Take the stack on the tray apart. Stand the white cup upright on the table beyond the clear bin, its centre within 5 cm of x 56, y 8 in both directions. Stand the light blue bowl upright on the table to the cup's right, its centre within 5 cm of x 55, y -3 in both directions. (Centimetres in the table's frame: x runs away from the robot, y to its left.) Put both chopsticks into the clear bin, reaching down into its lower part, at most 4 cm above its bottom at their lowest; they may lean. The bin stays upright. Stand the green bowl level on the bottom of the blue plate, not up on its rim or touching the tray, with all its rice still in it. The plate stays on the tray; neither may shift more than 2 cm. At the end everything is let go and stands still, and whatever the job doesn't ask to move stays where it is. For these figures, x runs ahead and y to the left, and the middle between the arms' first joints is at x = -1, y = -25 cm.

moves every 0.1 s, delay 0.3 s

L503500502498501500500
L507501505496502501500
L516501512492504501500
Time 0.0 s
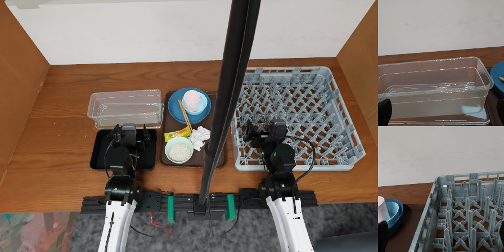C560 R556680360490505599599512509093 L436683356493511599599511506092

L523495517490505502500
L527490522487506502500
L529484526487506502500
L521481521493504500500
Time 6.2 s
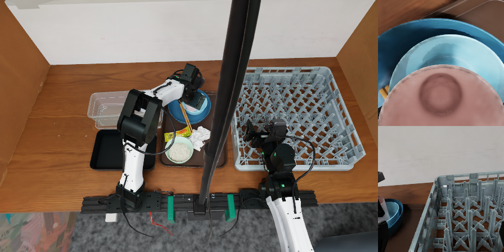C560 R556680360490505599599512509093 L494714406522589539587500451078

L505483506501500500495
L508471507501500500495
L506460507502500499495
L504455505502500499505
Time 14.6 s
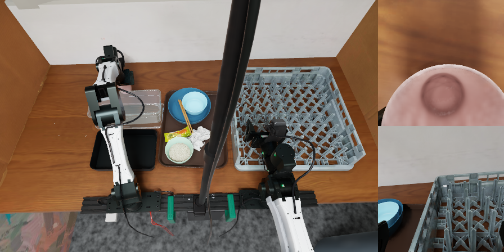C560 R556680360490505599599512509093 L408717436493590543599500514073

L501498500
L502498500
L501498500
L501498500
L501498500
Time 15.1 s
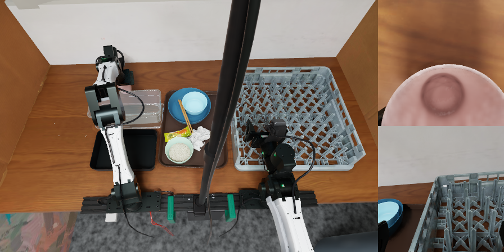C560 R556680360490505599599512509093 L408717437493590544599500514073

L501498500
L502498500
L501500500500500500490
L501501500
L501501500500500500520
L501501500500500500520
L501494501501500500513
L501486503
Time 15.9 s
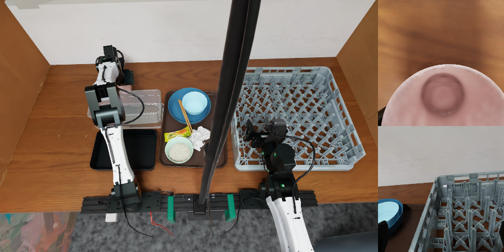C560 R556680360490505599599512509093 L408717437493590544599500515076

L501468498
L501449493
L509427491505504502500
L507429500509504502500
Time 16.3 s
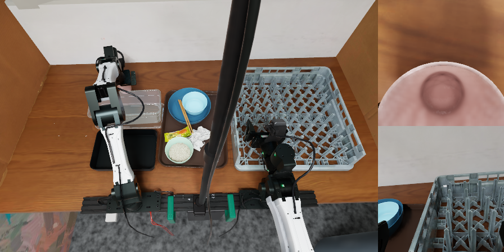C560 R556680360490505599599512509093 L408718435494591542599500515091

L513423498510507503500
L524442493507512503500
L535456488505516504500
L544466487505520504500
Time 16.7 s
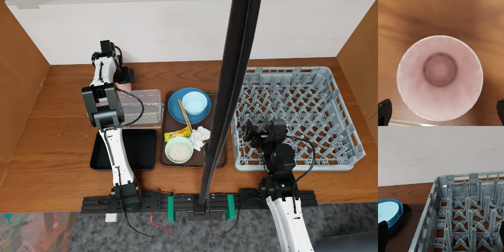C560 R556680360490505599599512509093 L409706430495592540599499514091

L533479490503515503500
L531483489502515503500
L532485486502516504500
L539482482503519504500
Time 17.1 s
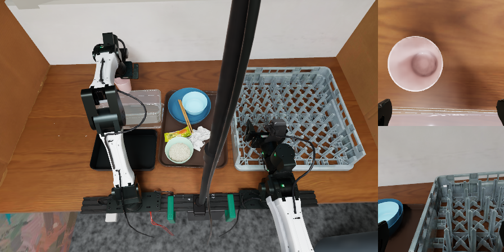C560 R556680360490505599599512509093 L419695427499590544600501502091

L532480489504516504500
L531480488505516503500
L532484485504516504500
L538487480503518504500
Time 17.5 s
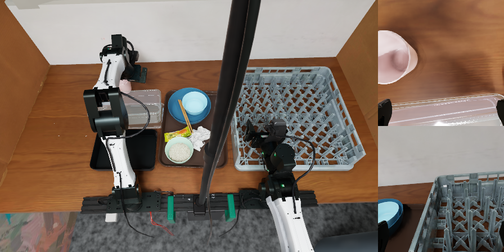C560 R556680360490505599599512509093 L429694422503590542599502488092

L532486486503515503500
L531486485504515503500
L532489482504516503500
L538490478503518503500
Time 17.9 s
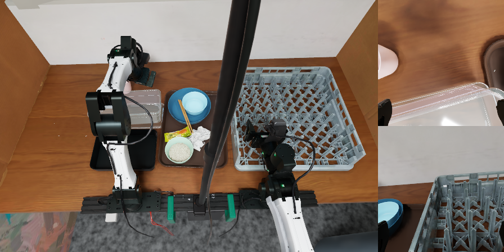C560 R556680360490505599599512509093 L438692418507590543597505475092

L532489484503515503500
L531490484504515503500
L532493482503516503500
L537494477503518503500
